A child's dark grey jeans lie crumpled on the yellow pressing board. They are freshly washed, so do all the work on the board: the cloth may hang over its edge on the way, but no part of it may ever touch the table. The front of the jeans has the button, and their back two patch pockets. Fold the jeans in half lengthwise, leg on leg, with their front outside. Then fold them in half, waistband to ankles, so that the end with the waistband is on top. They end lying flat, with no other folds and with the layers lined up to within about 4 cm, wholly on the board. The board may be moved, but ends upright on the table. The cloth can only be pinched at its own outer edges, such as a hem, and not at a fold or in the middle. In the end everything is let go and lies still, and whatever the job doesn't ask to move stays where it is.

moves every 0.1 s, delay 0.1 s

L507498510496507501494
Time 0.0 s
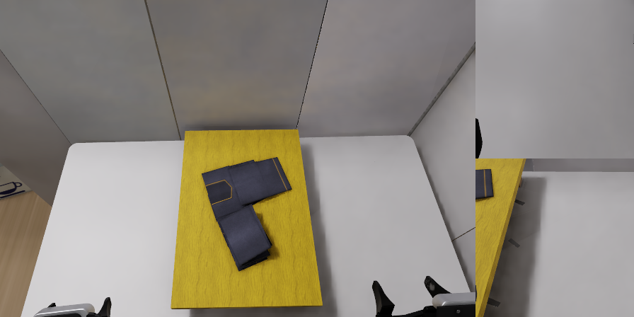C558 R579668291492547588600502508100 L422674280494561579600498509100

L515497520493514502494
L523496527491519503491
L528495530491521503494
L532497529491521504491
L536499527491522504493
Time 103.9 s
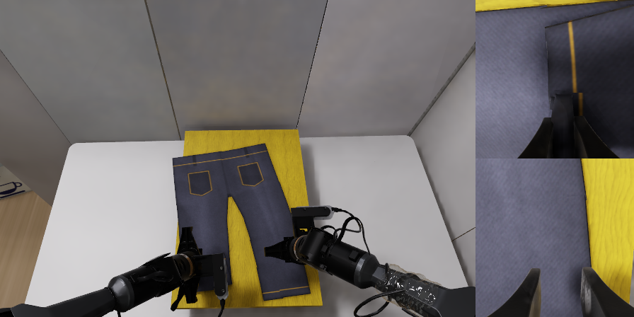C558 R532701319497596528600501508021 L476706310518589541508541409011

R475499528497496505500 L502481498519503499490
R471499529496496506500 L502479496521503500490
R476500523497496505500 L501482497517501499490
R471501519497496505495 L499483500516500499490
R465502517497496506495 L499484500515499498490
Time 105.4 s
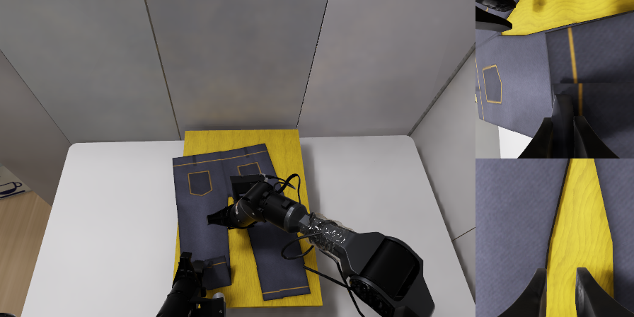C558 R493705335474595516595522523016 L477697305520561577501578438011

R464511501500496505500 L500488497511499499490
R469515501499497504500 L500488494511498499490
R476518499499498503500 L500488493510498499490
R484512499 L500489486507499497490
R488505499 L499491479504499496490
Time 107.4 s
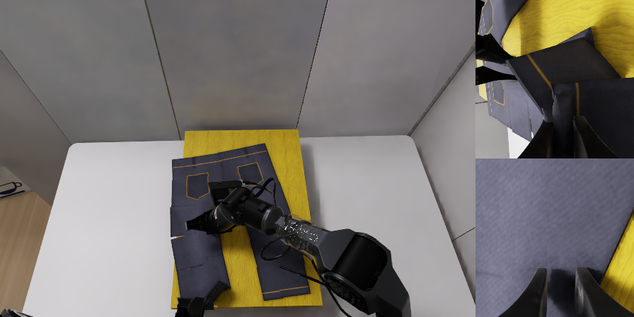C558 R481710333468594514593528526016 L479696284523555580500583444011

R504502503 L501501496
R504502503 L501501496
R504502503 L501501496
R504502503 L501501497
R504502503 L501500498
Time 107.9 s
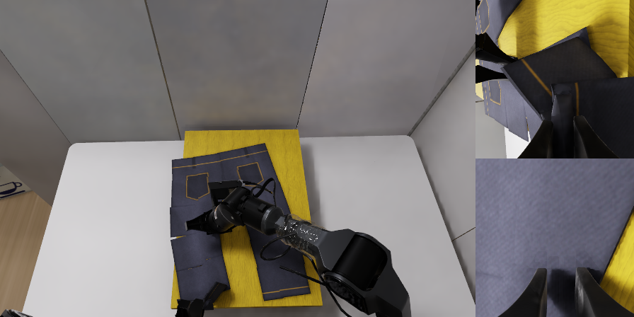C558 R481710333468594514593528526016 L479696284523556580500582443011

R504502503
R504502503
R504502503
R504502503
R504502503
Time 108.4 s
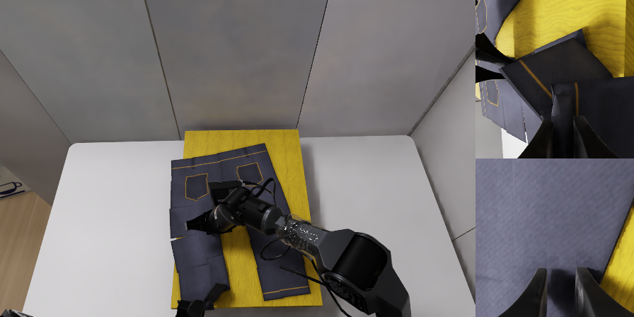C558 R481710333468594514593528526016 L479696283523556579501581442011

R504502503
R506502512 L501497506502501499490
R508502521 L501494511505501498490
R510501528 L502494518507500499490
R512502532 L504495523509499500490
R511501526 L505496525510499502490
R510501525 L504497524510499503490
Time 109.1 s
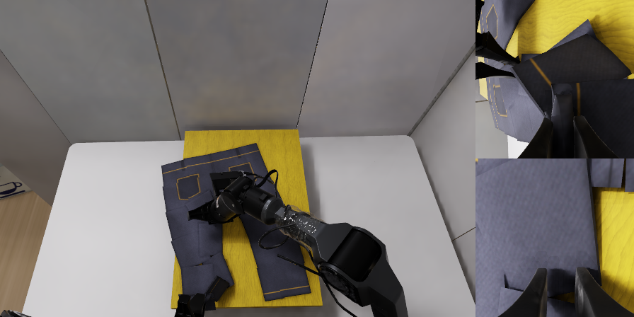C558 R482710341468594513592528527016 L480695289523551583503585447011

R512502524 L503499521509499504490
R510501521 L501500513506500504490
R510502517 L501503509504500503490
R506502510 L502505508503500503490
R505502508 L502506508503500504490
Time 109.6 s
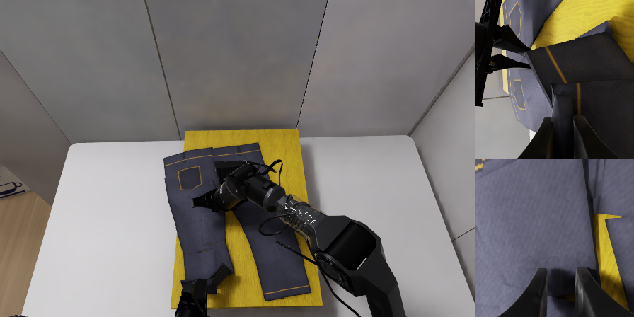C558 R484710349467593515592528526016 L480693295519544588503589454011

R505502507 L502506508502500504490
R506502506 L502506507501501504490
R506502506 L503507507501501503490
R506502502 L503507504501501503490
R505502499 L502506502500501503490
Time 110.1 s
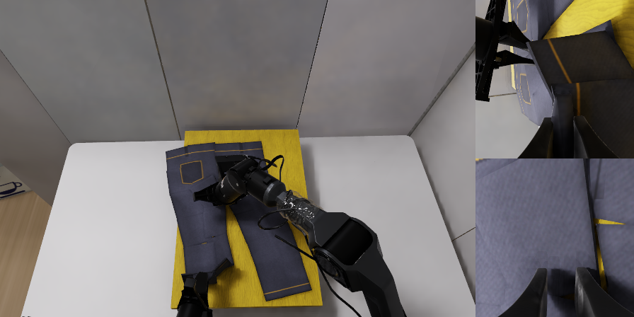C558 R484710353467593516592528526016 L481693298518541589502591458011

R503502496 L501506500
R502502495 L500506500
R502502494 L499501502
R502502494 L499499503503500502490
R502502495 L499498503
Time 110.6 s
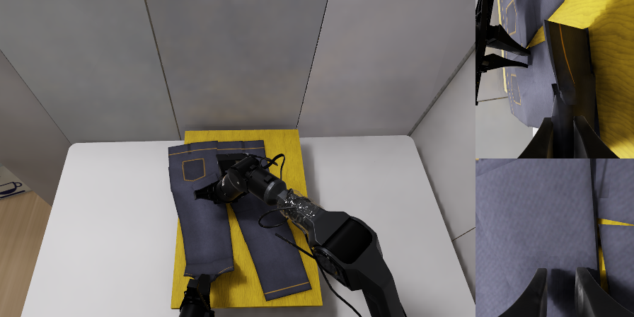C558 R485710353467593516592528526016 L481696297518544588500589455011

R501502495 L499497503
R501502496 L499497503
R501501497 L500497502
R500501497 L500498501
R500501497
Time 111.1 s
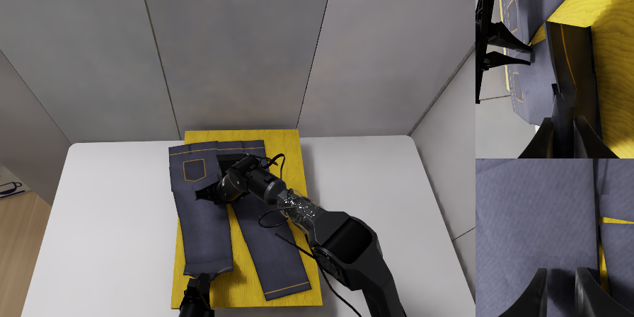C558 R485710353468594515593527526016 L481695298517543589499590456011

R500502497
R500501498
R500501498
R500501498
R500501498
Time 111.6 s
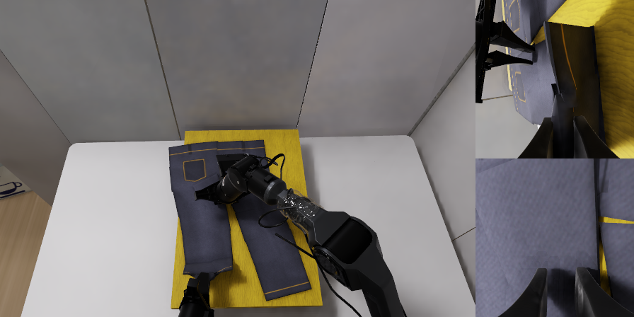C558 R485710353468594515593527526016 L481695298517543589499590457011

R500501498
R500501498
R505488494502501500500 L500504496495501498490
R511475489505502500500 L500508493491502497490
R515466487507503500500 L501511490488502496490
R519465483508503499500 L501510490490502496514
R520465481508503499500 L500508492493500498510
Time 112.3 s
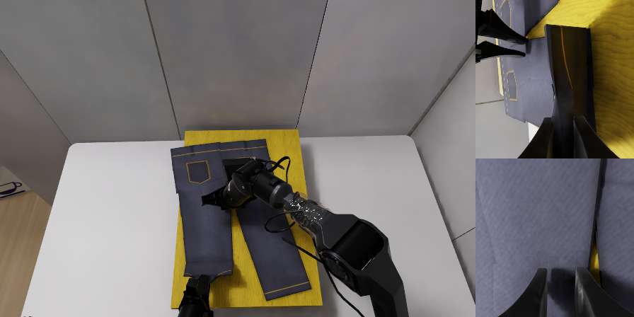C558 R493708347474596515595522524016 L481697296520548585500587451013

R521468479508503499500 L499506494495500498507
R523474478508502499505 L500499488496499498509
R524478477507502499505 L500494482496500498509
R523481477507501499500 L500490479496500498505
R523483477507501500500 L499485486494498494500
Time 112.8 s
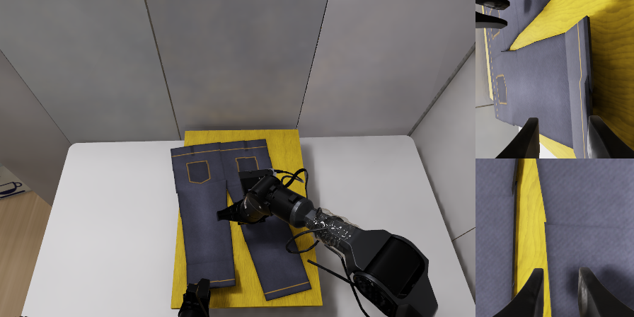C558 R506704335484597517597512522020 L481697292522550584499586448029

R523484477507500500500 L499482493491496489500
R522484478507500500500 L499481497490495486500
R523485478508500500505 L499480499489495485500
R523486477508500501505 L499480500489495485500
R523486478508500501500 L500481501488495485500
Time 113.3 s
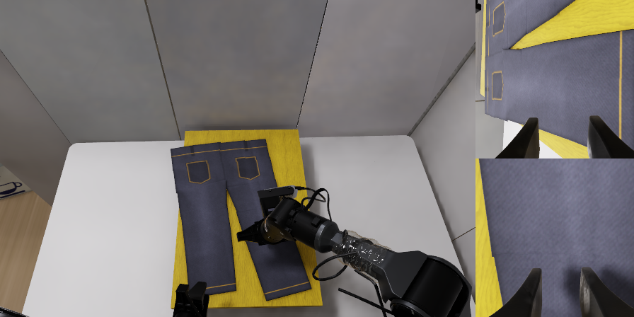C558 R520704323492598519598504522024 L480689291526554580515580441029

R523487478509499502500 L501483506489492487500
R524488478509499502500 L503484511489490488500
R523490479509498503500 L504485514490489489500
R523492479509498503505 L506488518492488491500
R524494480509498503505 L507492522493486492500
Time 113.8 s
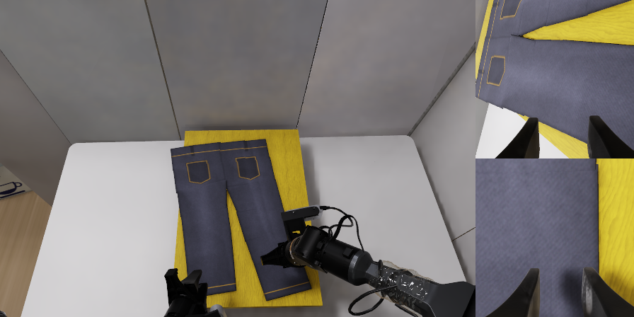C558 R534704312496597524597498523026 L479683297522558579535570439029

R524495480509498503500 L507494524493486494500
R512493489508499504500 L508495530493483494500
R500491498507499505500 L509495535493481493500
R493490504506499506500 L509497525495486494500
R491490506505499506500 L510497527495486493500
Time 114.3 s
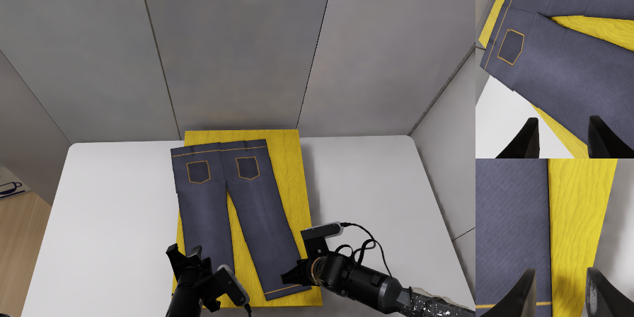C558 R543705306498596528597495523029 L479680310505561579554565447029

R491490506505499506500 L510497531494484491500
R491490506505499506500 L509497525495487492500
R492491505504499505500 L511497527494486490500
R495494503502499503500 L514498531494484489500
R497497501 L513499526495488490500
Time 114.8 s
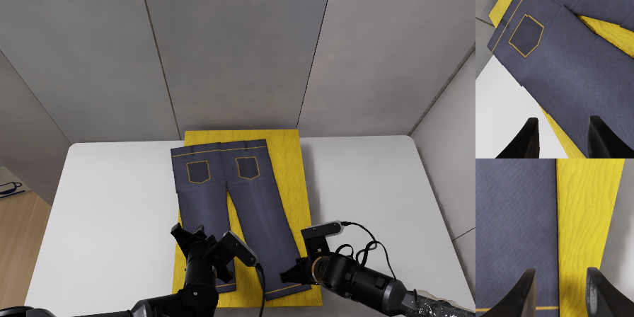C558 R541703307494595531597499524029 L481680322493564576569558457029

R498498501 L515500528495487488500
R498498501 L518501531495486486500
L518501525495488487500
L521502527495488486500
L524503530495487485500
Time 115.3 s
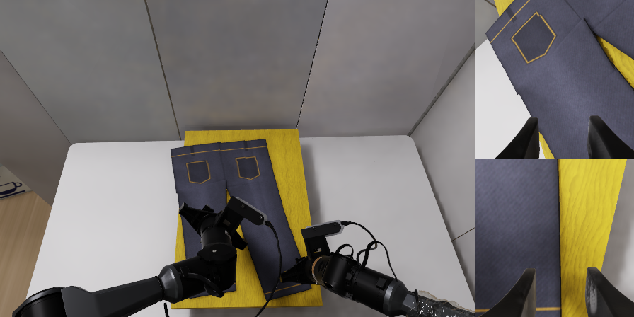C558 R541702307493595531597499524029 L484681333486569571582548469029

L523503526496489486500
L525504527496489485500
L529505528496489483500
L530505527496490483500
L532507527496490483500
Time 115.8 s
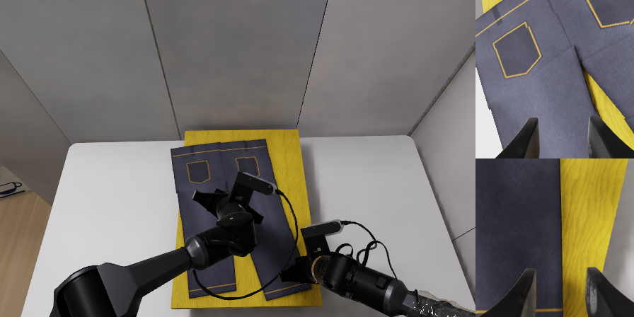C558 R540702307493595531597499524029 L492685345484575564592534483029

L535508529497490482500
L536507529497491482500
L536508528497491481500
L537509529497491481500
L536508528497491481500
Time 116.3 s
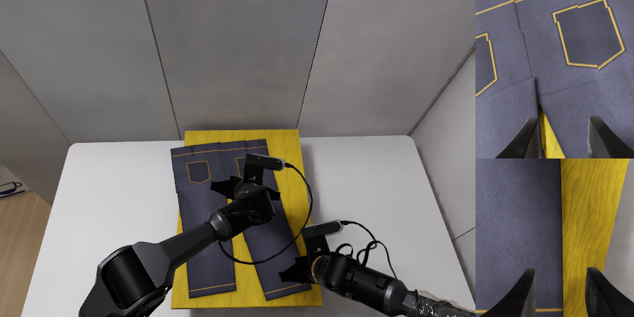C558 R540702307493595531597499524029 L503691356489580559599517496029

L536509528497491481500
L534509525497491481500
L530507522498492483500
L521504516498494486500
L517502513499495488500
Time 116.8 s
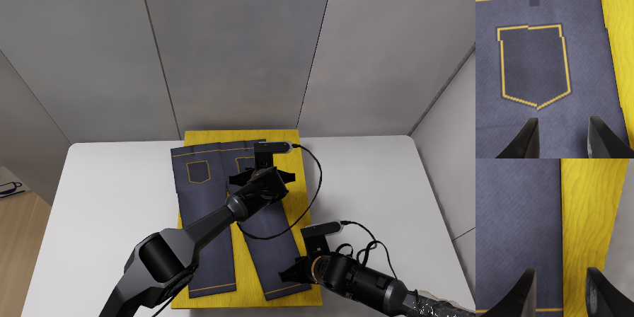C558 R540702307493595531597499524029 L514698366498583556600498507029

L515500512499495489500
L515499512499496489500
L514498510499496490500
L512498509499497491500
L511497508500497491500
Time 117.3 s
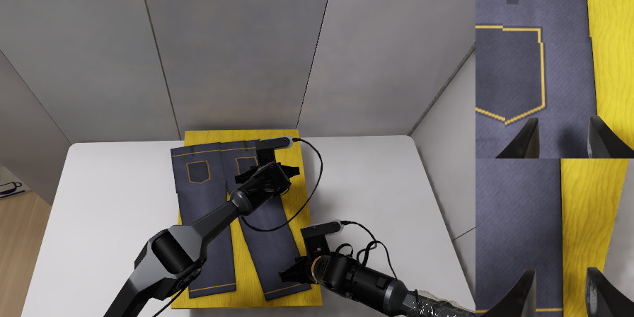C558 R540702307493595531597499524029 L518701369502584554599490512029

L510496508500497492500
L510495508500497491500
L510494508500498492500
L508493506500498493500
L506492505501499494500
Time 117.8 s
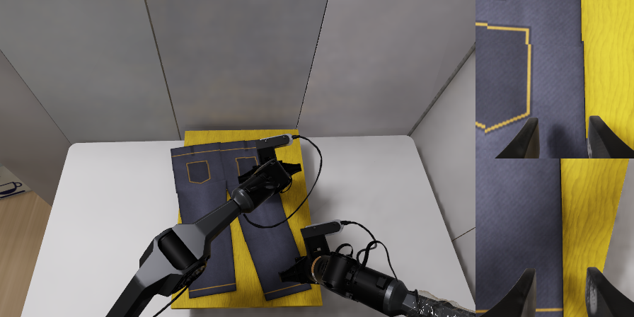C558 R540702307493595531597499524029 L520703371504585553598485516029

L505491503501499495500
L505491503501500496500
L505491503501500496500
L505491503501500496500
L504492503501500496500
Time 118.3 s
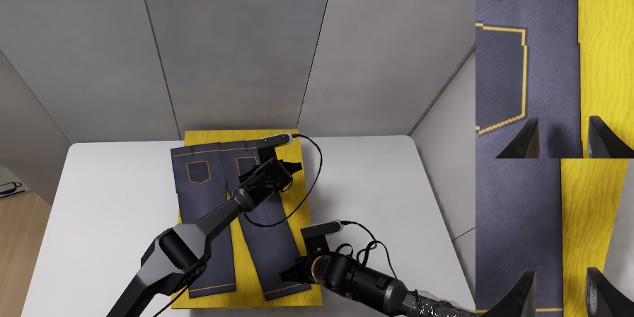C558 R540702307493595531597499524029 L521703372506585553597483516029

L502494502
L502496502
L502496501
L502497501
L501497500
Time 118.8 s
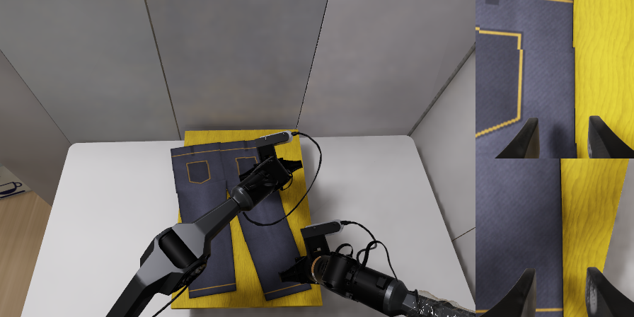C558 R540702307493595531597499524029 L521702372507584553597481516029

hold
hold
hold
hold
hold
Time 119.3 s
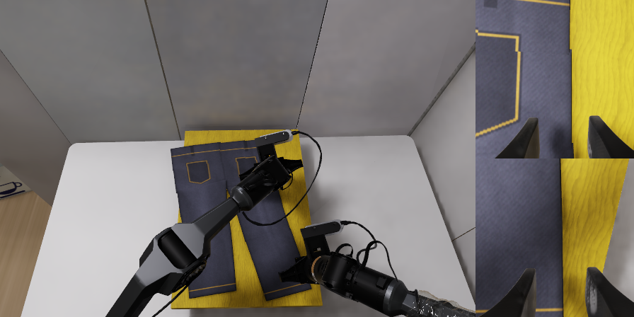C558 R540702307493595531597499524029 L521701372508584554597481516029

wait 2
R500509500 L504509500500502501500
R499517500 L506516501499504501500
R498521499 L508519501499505502500
R499521499501500500500 L508520501499504502500
R500518500 L506518501499503502500
R500515500 L505514501
R500514499 L505512500
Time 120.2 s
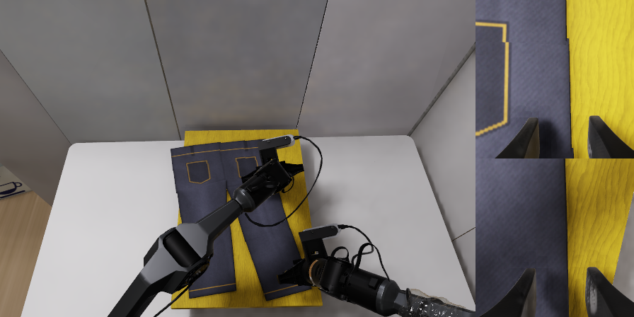C558 R539708307492594532597500523029 L523708373508585552597482514029

R501513499 L505511500
R501513499 L504511500
R501513499 L504513500
R502511499 L503513499
R502509498500499499471 L502512499500501501470
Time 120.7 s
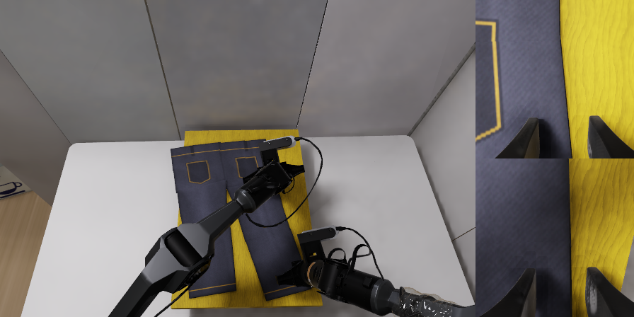C558 R539711307491594533597501523029 L524709373510584553597480512029

R503508498499499498471 L501512498499501502470
R503508497499499498484 L501512498499501502484
R503508496499500499489 L499511498499500503488
R503508496499500499489 L499511498499500503488
R502507497499500499489 L499511498499500502488
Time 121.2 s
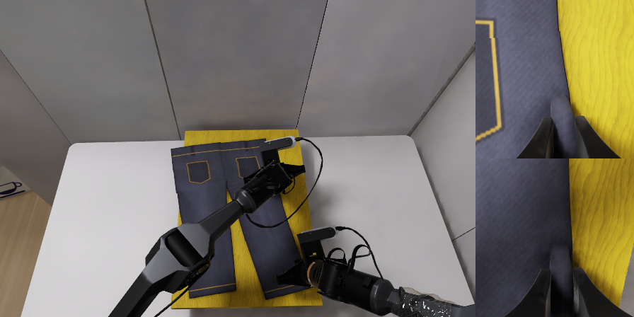C558 R539711308492594533597500524012 L525709374511584553597480512012

R502507497 L498510497
R502507497 L498510497
R502507497 L498509497
R502507497 L498508497
R502507497 L498508498
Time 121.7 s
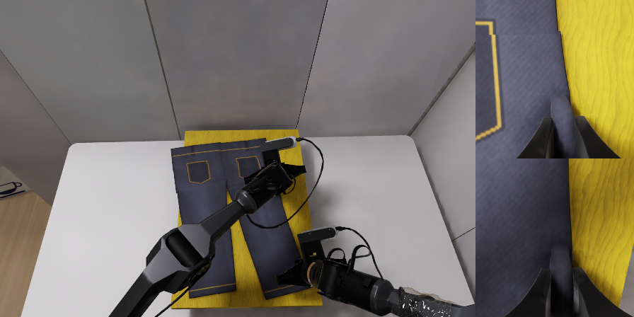C558 R539711308492594534597500523012 L525709374511583554597480511012

R502507497 L498508498
R502507497 L498508498
R502507497 L498507498
R508499496499502497490 L511500499498502494490
R513492495500504496490 L523494500499503487490
R514491496499506496490 L533492500500505483490
R512492497499507498490 L535492501501506483490
R506493499499507500490 L534492501502506485490
